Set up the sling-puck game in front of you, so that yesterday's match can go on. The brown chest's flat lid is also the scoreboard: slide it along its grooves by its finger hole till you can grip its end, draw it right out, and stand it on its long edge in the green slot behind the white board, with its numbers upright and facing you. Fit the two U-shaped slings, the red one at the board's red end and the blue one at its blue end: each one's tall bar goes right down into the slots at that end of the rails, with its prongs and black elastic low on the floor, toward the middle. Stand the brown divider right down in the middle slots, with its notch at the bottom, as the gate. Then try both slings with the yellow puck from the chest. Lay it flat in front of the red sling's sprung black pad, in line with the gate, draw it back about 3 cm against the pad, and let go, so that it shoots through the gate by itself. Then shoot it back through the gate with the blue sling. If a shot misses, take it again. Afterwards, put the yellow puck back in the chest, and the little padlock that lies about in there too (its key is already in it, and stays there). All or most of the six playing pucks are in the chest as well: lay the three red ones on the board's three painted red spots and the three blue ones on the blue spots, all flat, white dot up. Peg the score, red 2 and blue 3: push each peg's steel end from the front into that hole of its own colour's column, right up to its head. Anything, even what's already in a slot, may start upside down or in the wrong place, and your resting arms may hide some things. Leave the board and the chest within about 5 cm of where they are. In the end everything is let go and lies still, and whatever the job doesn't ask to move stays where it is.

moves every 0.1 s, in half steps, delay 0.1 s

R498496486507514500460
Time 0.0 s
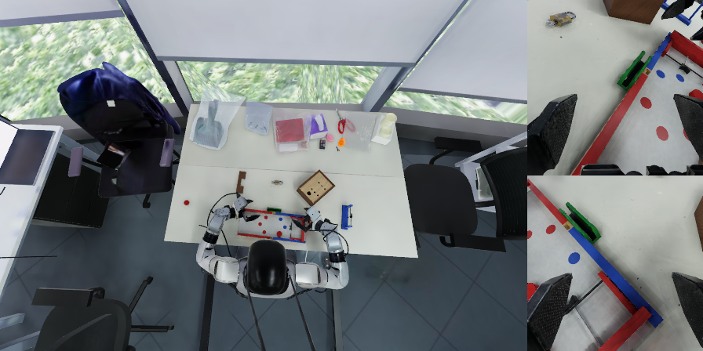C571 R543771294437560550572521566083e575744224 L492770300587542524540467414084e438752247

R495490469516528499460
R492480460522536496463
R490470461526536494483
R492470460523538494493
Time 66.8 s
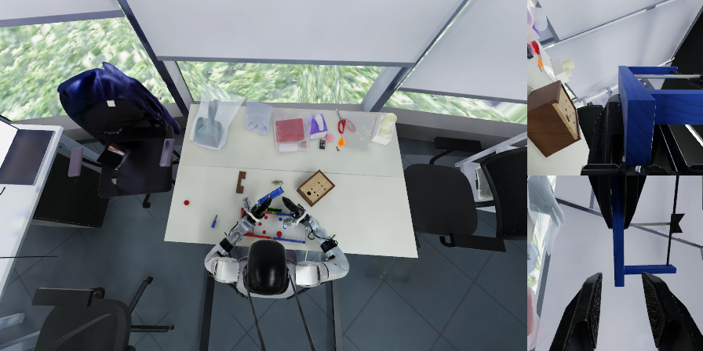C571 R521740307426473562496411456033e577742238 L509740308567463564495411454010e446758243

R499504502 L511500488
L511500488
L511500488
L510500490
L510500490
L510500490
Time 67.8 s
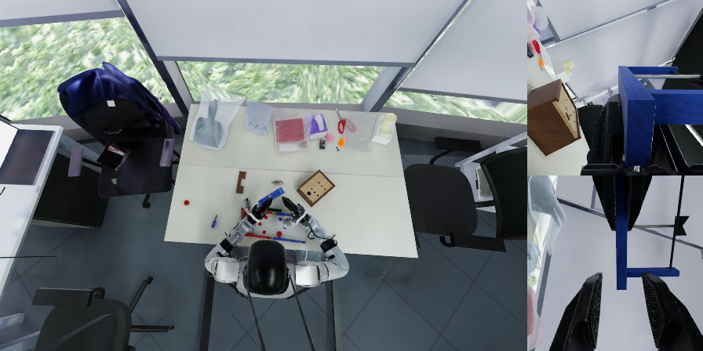C571 R520740307426473562495411456033e576742238 L510741307568463564494411455010e446758242

L505500496
hold
hold
R490494508
R480490515
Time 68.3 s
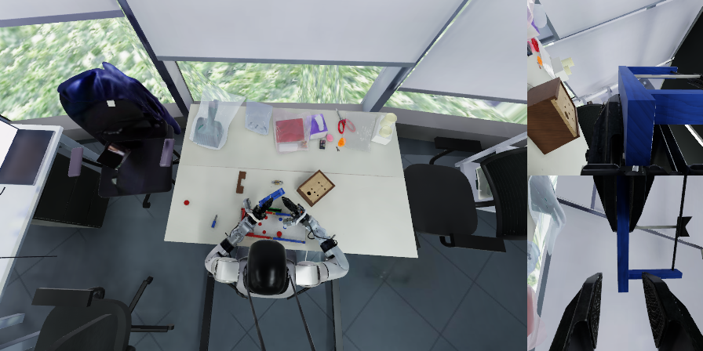C571 R520740307426473562495411456033e576742239 L511741306568463564494411455010e447759242

R477488518503502500500
R486494510
R490498508
R489496509
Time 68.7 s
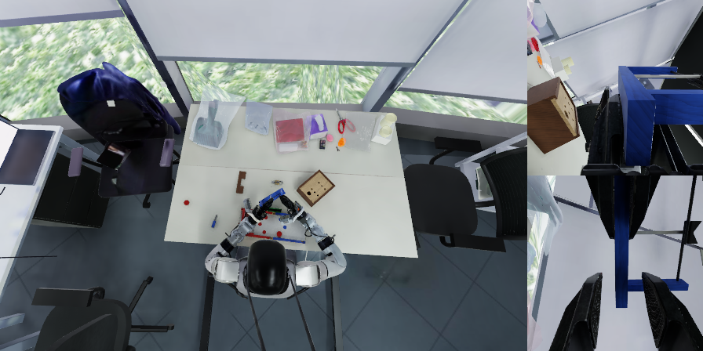C571 R517739310427473563494411455033e574743242 L511741306568463564494411455010e447759242

R486494510
R491498509
R493498507
R490496508
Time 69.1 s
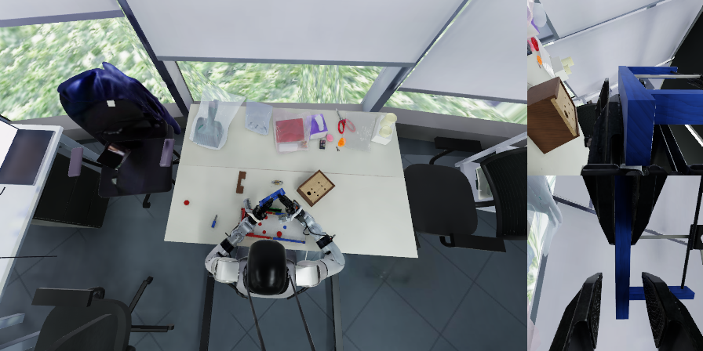C571 R515738312427473562495411455033e573744243 L511741306568463564494411455010e447759242

R490496508
R494498505
hold
hold
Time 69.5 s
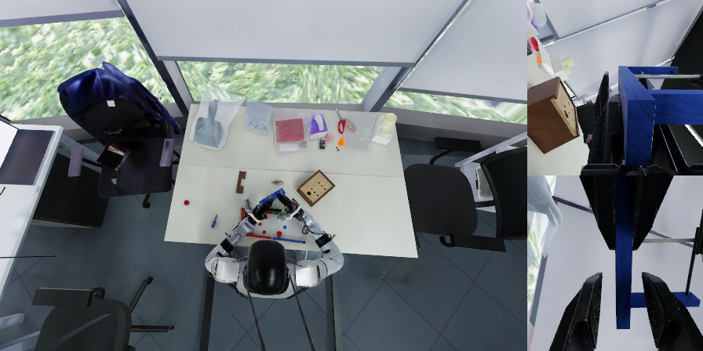C571 R514737313427473562495411455033e573745244 L511741306568463564494411455010e447759242

hold
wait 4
R500500500500500500474
R500500500500500500474
R500500500500500500487
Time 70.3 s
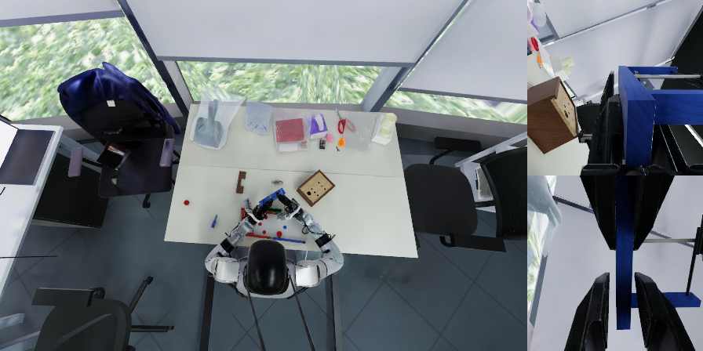C571 R514737313427473562494411455010e573745244 L511741306568463564494411455010e447759242

hold
hold
hold
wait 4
R500500500500500500490 L500500500500500500514
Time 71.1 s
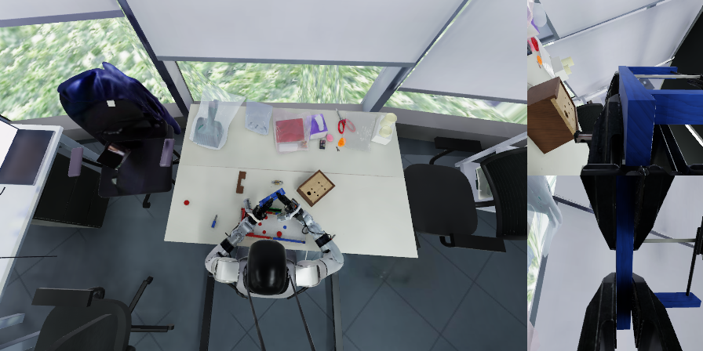C571 R514737313427473562494411455010e573745244 L511741306568463564494411455010e447759242

R500500500500500500490 L500500500500500500514
R500500500500500500491 L500500500500500500511
hold
hold
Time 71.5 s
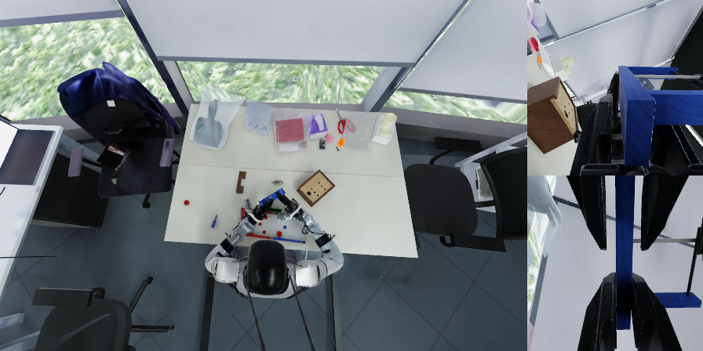C571 R514737313427473562494411455010e573745244 L511741306568463564494411455022e446759242

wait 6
L494508484
L489516470
L482524453502500504515
L476524447505500506515
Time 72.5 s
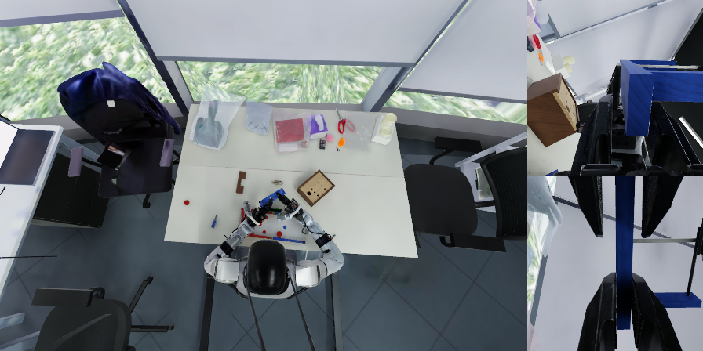C571 R514737313427473562494411455010e573745244 L509743302568464564494410456028e444757239

L467514460513504519510
L460502477518508530500
R506506495487494494491 L455496491521510537500
R512514489474488489491 L452496495520508538500e451454497
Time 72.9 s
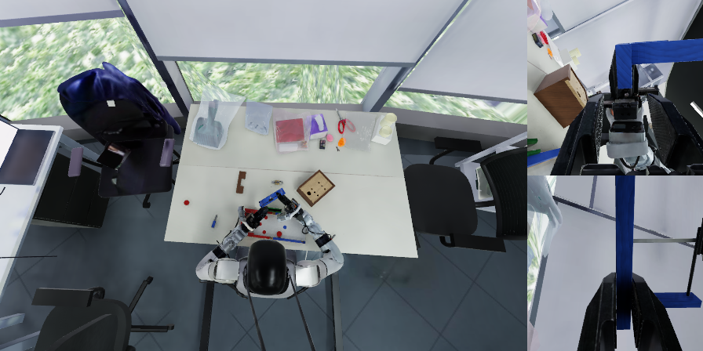C571 R514739312425478562492410458010e575742244 L502746296577472557509416447037e436751235

R517516483464482485491 L451498500518508537500e458454497
R515512482463482486491 L450500502520508538500
R518514481463482484491 L449504503521508539500
R517514480462482485491 L449506503521508539500
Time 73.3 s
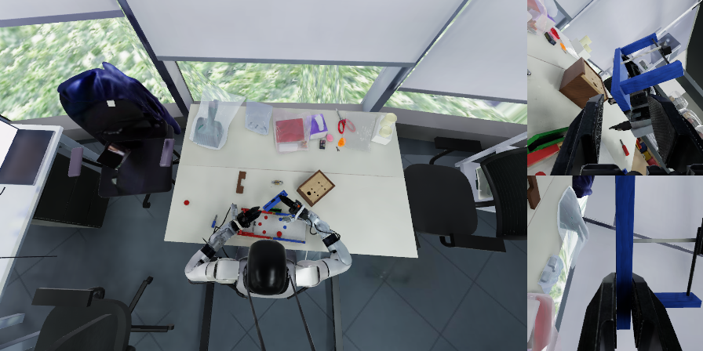C571 R517742310418498557485405474010e579735244 L495746295585483550521424438037e429743235

R520516482464482482491 L445508505521506539500
R521518483464484482491 L444510507522506542500
R523522482464484477491 L443512509522506542500
R525522481463486476491 L443512509523506541500
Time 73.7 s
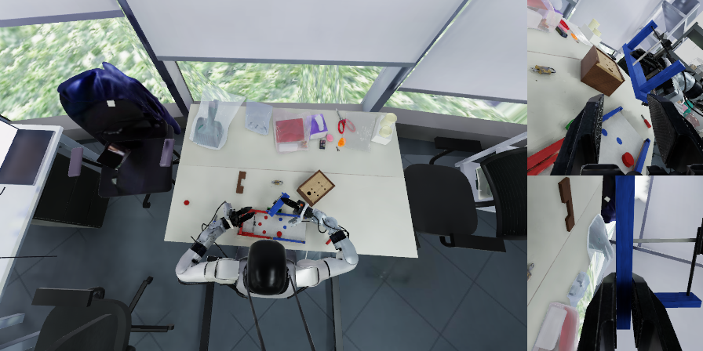C571 R520745306414520546473404491010e581727246 L487748295590499543534439428037e424734235

R527520480464486475491 L441514510523506541500
R527522480464486475491 L441514510523504541500
R527520480467486474491 L440514512525506542500
R528522481468486473491 L440514509525506542500
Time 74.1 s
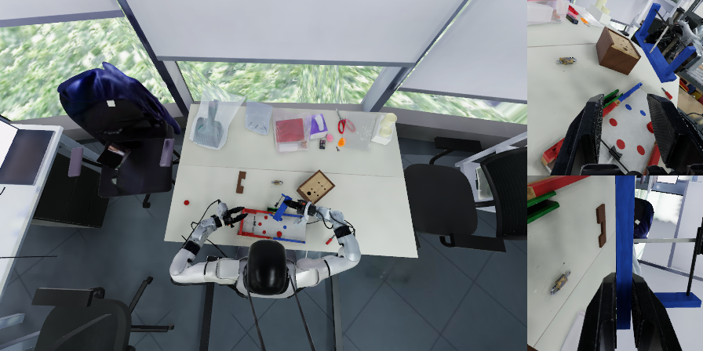C571 R524749303415543532457410506010e581722250 L479752294591515539542456420037e422727235

R531522480469488471491 L439516514526506543500
R531522480469488471491 L440518512523506543500
R529522476469488471491 L439518514526506543500
R528522478470488469491 L438522512526506543500
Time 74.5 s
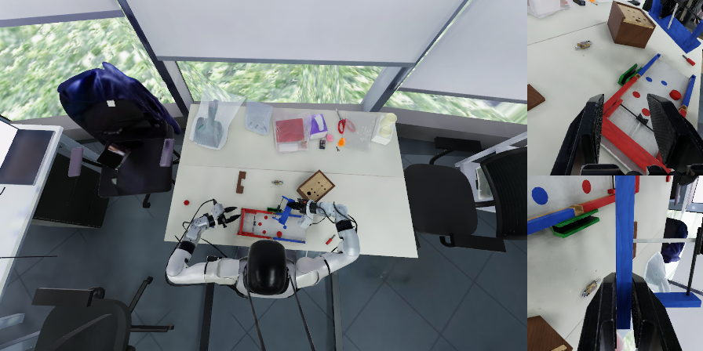C571 R529753300424563516438423515010e579718255 L470757294587532536545476414037e421722235

R528522478470490469491 L439522514525506542500
R528522478473490469491 L442524513525508542500
R531524477473490469491 L458514512517504529500e500500497
R531524477474490467491 L473504510511500515500
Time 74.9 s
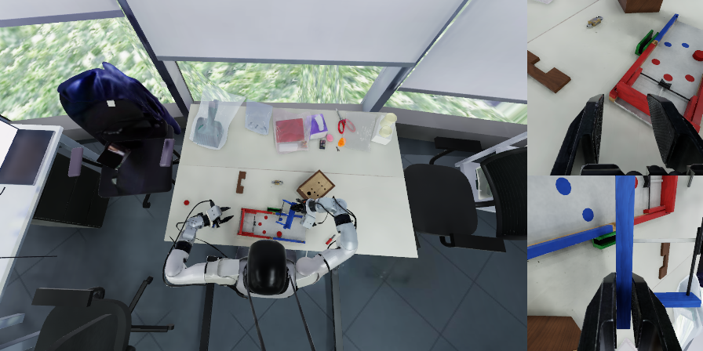C571 R533757296439579499422441519010e577715260 L462762294581546536543496410037e421720235

R532524476475492466491 L485496511505496506500
R533522477475492466491 L486496510502496504500
R533524477478492465491 L489494509
R535524478478492465491 L489494509
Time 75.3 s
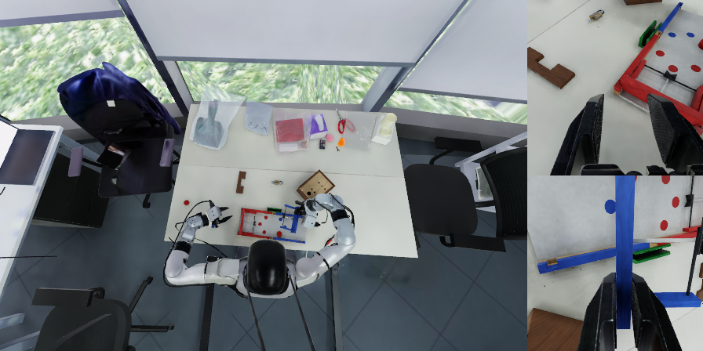C571 R538761292459590483409462519010e574713264 L462762295580547537543498410037e421721234

R539526476480494462491 L489494509
R537528475482492463491 L489494509
R537526475485494465491 L489494509
R532524479487494469491e490484510 L488494511
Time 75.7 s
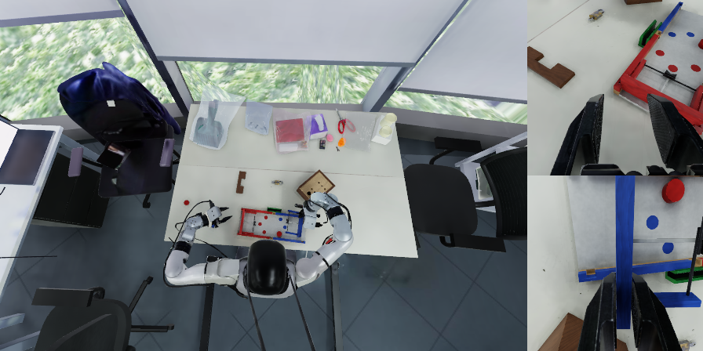C571 R545766287481594471402486516010e572712266 L462762294580547537543497410037e421721234

R530520485491496474491e488480511 L489494512
R524516487494498481491 L491496509
R517520490494502488491 L493496507
R510516497497502493491 L493496507
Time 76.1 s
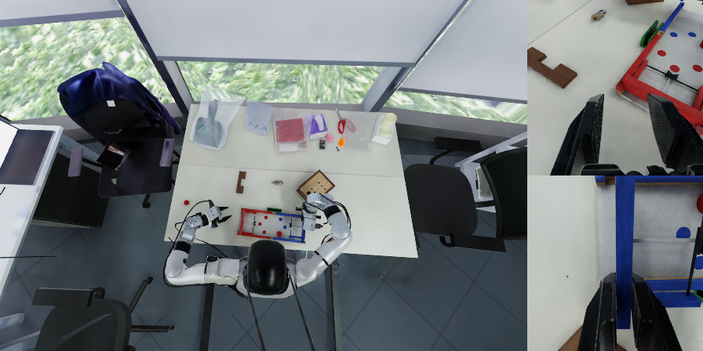C571 R548769284494594466401498513010e571710267 L461762295580547537543498410037e421721234

R509516501 L493496507
R510516500499502494491 L493496507
R509518501e493496507 L493496507
R508516503501502496491e493496507 L493496507
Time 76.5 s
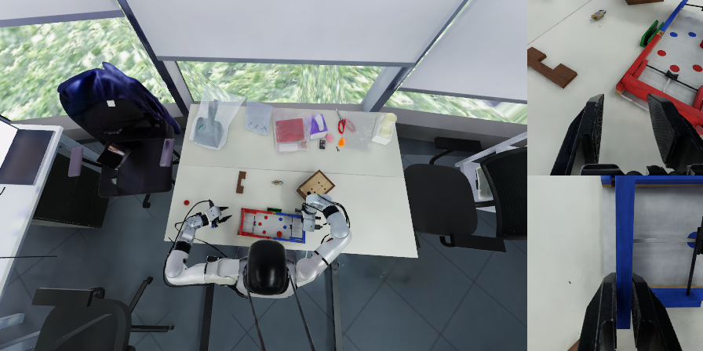C571 R549772283496594465401500512010e570711268 L461762295580547537543498410037e421721234

R510512502501502496491 L493496507
R509506501 L493496507
R506502502 L493496507
R505502503 L494496505
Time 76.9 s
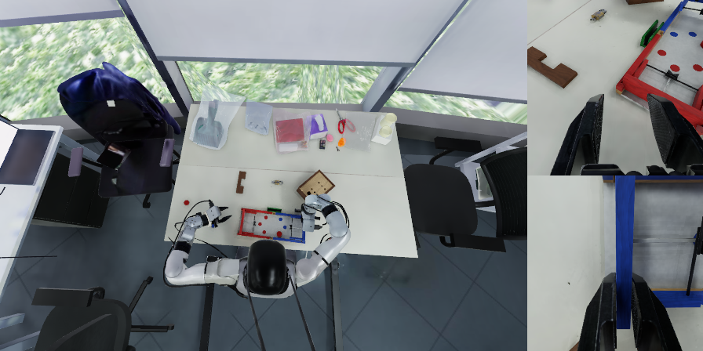C571 R549773283497594466401501512010e569710269 L461762295580547538543499410037e421721234

R505502503 L495496504
R505502503
R504500501
R504500501
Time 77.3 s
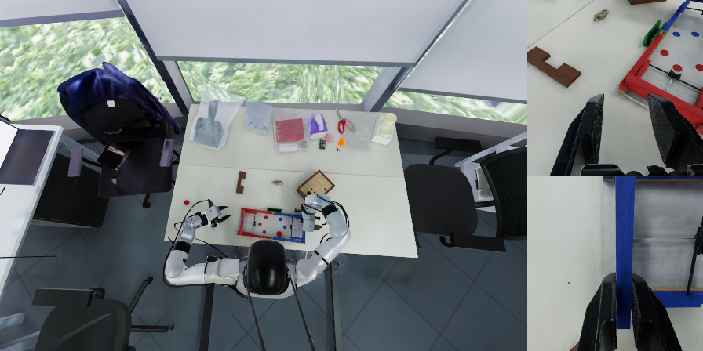C571 R549773284497594466401502512010e569710269 L460761296579547538544499410037e421720234

hold
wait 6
R500506500
R498512496497500500491
R498514496
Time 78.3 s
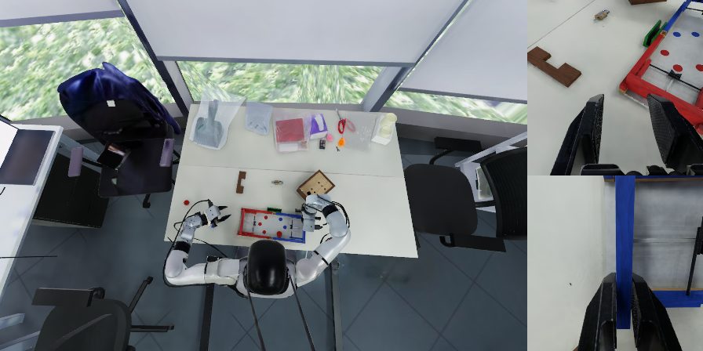C571 R550774283497594465401502513010e569711269 L460761296579547538544499410037e421720234

R497510500
R499508502
R499506502
R497506500
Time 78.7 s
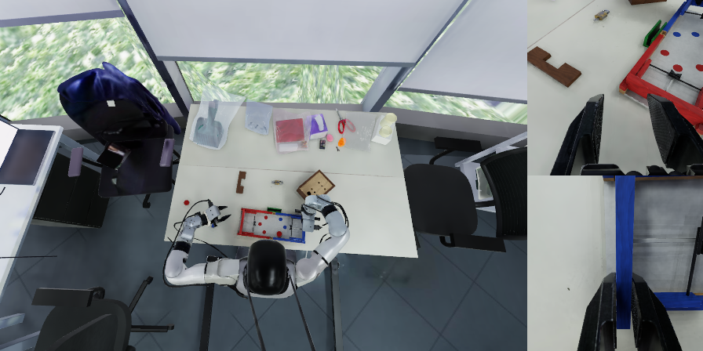C571 R550776283497593464401502514010e569712269 L460761296579547538544499410037e421720234

R497506500
R499508502
R499508502
R499506502
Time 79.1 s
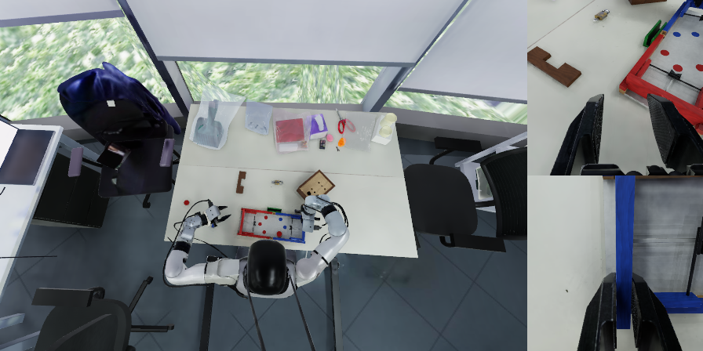C571 R550777283497593464401502514010e569713269 L460761296579547538544499410037e421720234

R497504500
hold
hold
hold
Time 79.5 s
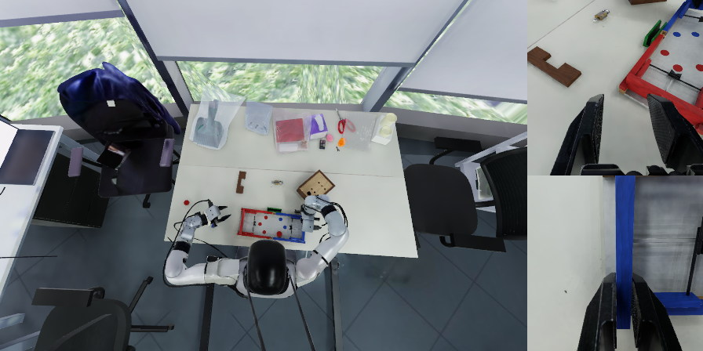C571 R550778283497593464401502513010e569713269 L460761296579547538544499410037e421720234

hold
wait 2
R499500504500498503491
R500500510
R500500510505500503491
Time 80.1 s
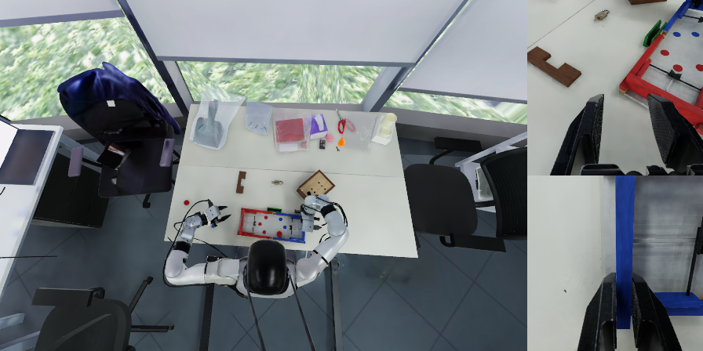C571 R550778283497593464401502512010e569713269 L460761296579547538544499410037e421720234

R500500507510500502491
R501500506512500501491
R502502504511500498491
R500502503508502499491
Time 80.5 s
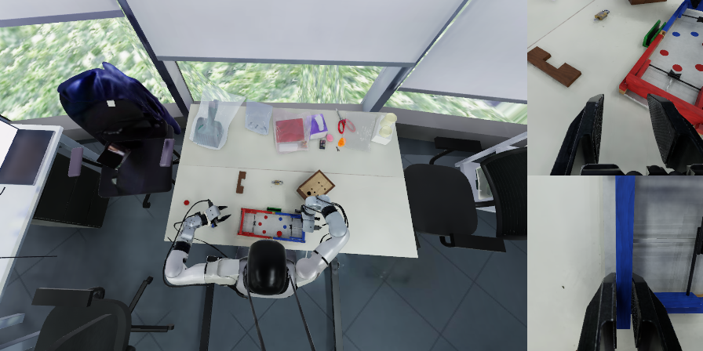C571 R550778284496595469401500512010e570713268 L460761296579547538544499410037e421720234

R500502503508502499491
R500502503508500499491
R500502500508500499491
R500504500506500499491
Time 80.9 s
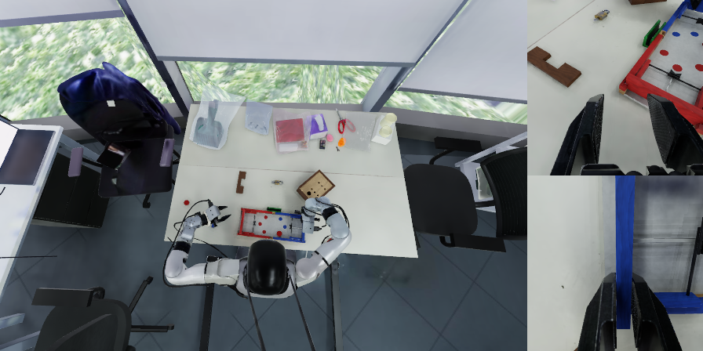C571 R550779284497596473401500512010e571713267 L460761296579547538544499410037e421720234

R500506500
R501510498
R500512497
R500512497503500500491
